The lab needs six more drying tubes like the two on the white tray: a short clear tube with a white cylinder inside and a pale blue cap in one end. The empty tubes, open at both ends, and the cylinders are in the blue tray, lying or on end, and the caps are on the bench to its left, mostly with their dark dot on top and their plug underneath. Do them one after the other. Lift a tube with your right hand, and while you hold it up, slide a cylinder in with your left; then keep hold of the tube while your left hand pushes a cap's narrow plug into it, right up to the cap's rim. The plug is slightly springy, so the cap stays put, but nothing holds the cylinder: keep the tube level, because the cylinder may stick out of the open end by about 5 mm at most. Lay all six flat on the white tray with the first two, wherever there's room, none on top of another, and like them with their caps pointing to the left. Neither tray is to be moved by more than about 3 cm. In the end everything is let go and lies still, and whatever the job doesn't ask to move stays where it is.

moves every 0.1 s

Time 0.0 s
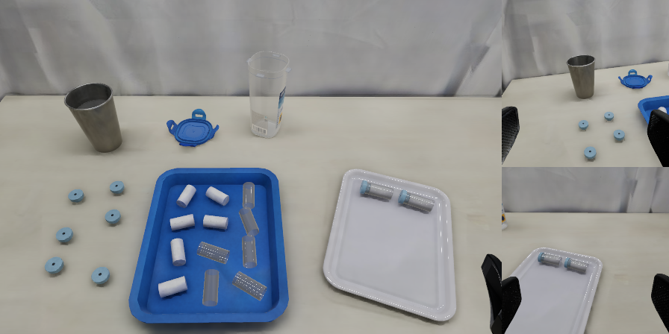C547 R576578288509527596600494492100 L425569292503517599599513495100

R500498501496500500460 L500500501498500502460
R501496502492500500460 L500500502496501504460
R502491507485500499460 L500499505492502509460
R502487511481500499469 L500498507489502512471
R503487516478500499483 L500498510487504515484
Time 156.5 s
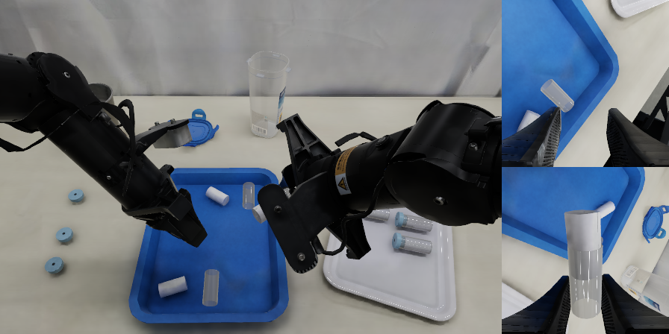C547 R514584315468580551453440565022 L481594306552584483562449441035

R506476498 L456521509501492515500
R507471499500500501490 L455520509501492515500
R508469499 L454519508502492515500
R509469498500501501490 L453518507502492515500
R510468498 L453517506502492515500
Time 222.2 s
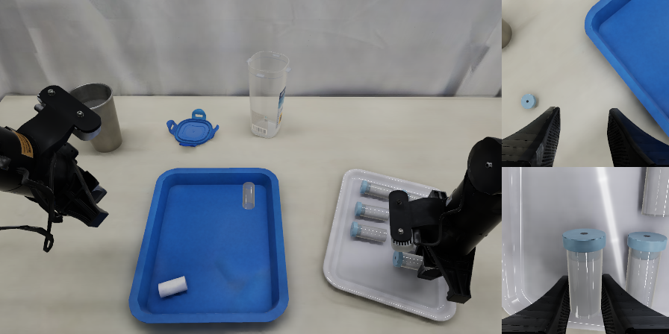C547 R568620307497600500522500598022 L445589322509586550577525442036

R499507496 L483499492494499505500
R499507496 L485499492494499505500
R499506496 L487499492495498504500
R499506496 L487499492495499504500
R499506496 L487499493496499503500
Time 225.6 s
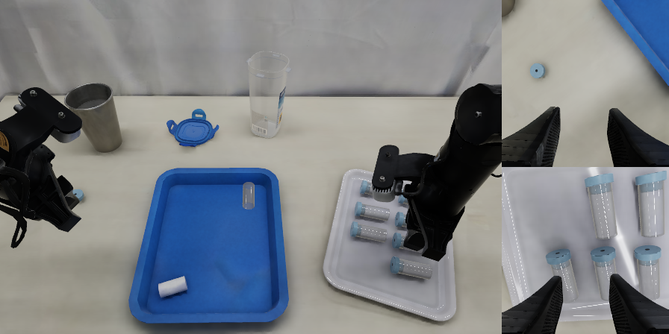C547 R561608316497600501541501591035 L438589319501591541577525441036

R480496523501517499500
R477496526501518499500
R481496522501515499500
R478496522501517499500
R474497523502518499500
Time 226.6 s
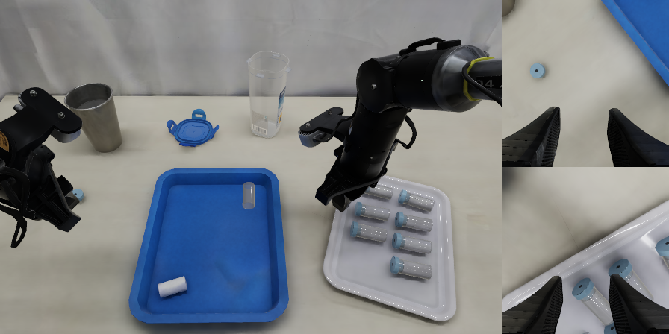C547 R540609332499600504578499563035 L438589319501591541577525441036

R470498517502518500500
R475498514502516500500
R472498513503517500500
R468498514503518501500
R473497512503516500500
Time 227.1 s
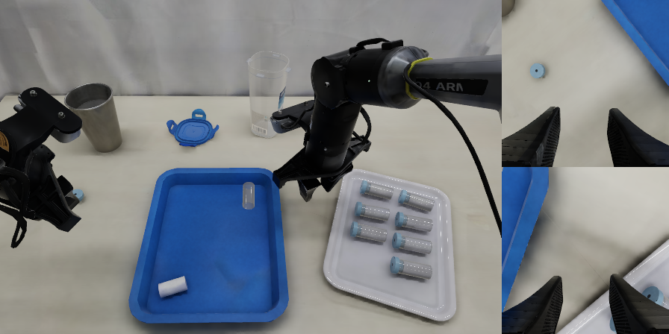C547 R527610338499600506591498542035 L438589319501591541577525441036

R470498510503516501500
R467499510503518501500
R472498509503516501500
R471499507503516501500
R472499506503515501500
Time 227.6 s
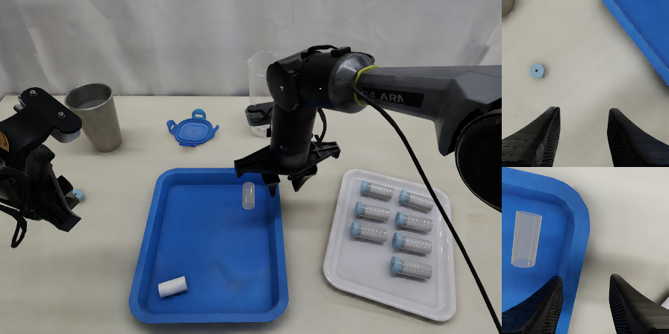C547 R515612340499600508598499521035 L438589319501591541577525441036

R473498506503515501500
R481497504503510501500
R485497503502509500500
R487497503502507500500
R487496504502507500500
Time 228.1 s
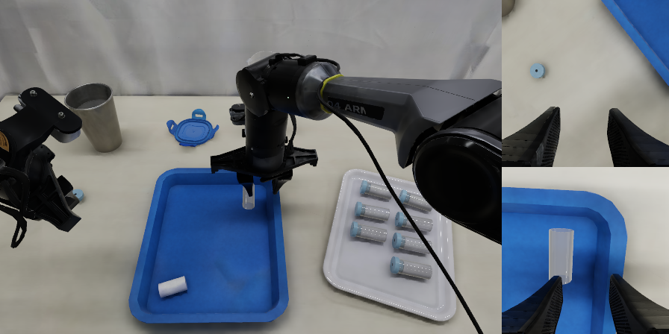C547 R507613341499600509600500508035 L438589319501591541577525441036

R489496503503506500500
R491496503503506500500
R491496503502505500500
R491496504502505501500
R491496503502504501500
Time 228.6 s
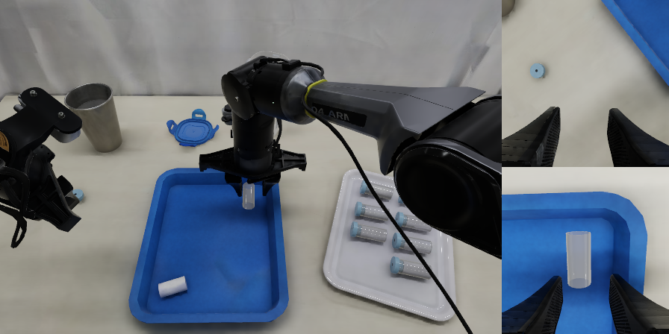C547 R502614341499599510600501499035 L438589319501591541577525441036

R493495502502503500500
R496495502
R498495503
R500495503
R500495503
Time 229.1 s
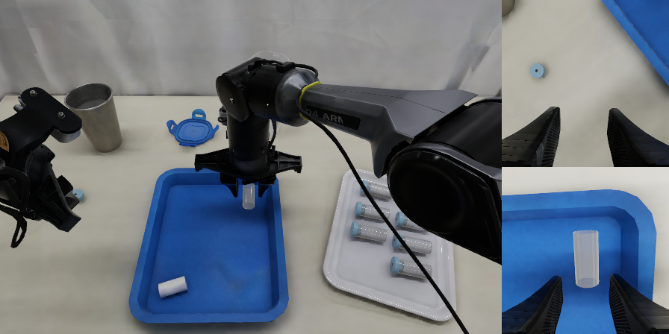C547 R501614341499599510600501497035 L438589319501591541577525441036

R500494503
R500495503
R500496502
R500498501
hold
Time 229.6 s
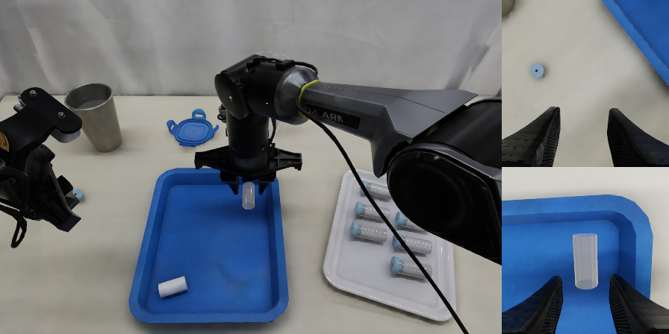C547 R501613342500599511600500497035 L438589319501591541577525441036

hold
R500505500499499499500
R500511500498498498500
R500516500498498498500
R501519499
R501517499
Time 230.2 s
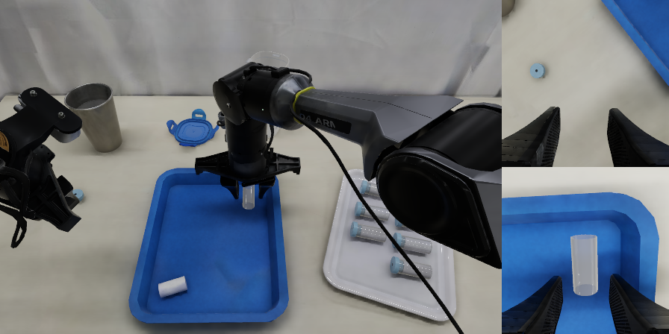C547 R501617341502600510600498498035 L438589319501591541577525441036

R501515500
R500513500
R500514500
R500514500
R500515500
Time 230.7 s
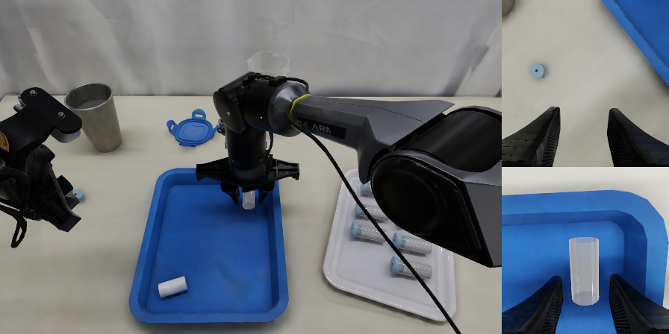C547 R501620341502600509600498498035 L438589319501591541577525441036

R500513500
R501510500
R501507500
R501506500
R501506500
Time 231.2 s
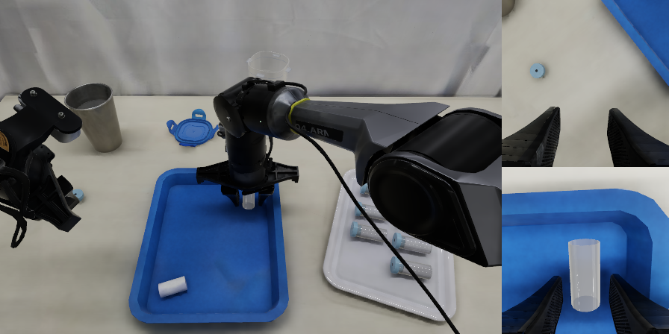C547 R501621341502600509600498498035 L438589319501591541577525441036

R501506500
R501505500
R501503500
hold
hold
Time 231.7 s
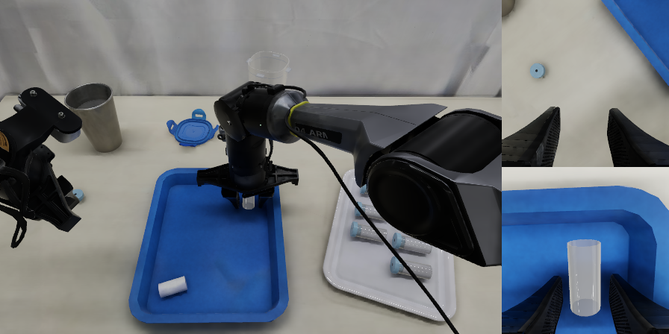C547 R501623341502600509600498499035 L438589319501591541577525441036

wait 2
R500500500499500500464
R500500500499500500464
R500499500500500500478
R499499500500500500478
R499499500500500500478
R500492500 L501501500501501501490
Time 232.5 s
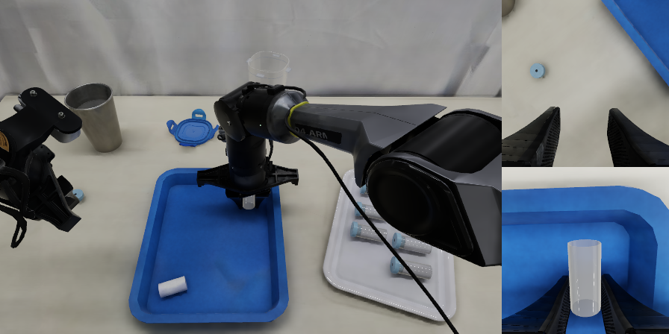C547 R501623341502600509600498499022 L438589319501591541577525441034

R499484500 L502501499502502502490
R500476498500496501490 L504503497504504504495
R500469496500491501490 L508504497506505505500
R500469495502485503490 L511506497508507505500
R499473494502481504490 L512507496509508505500
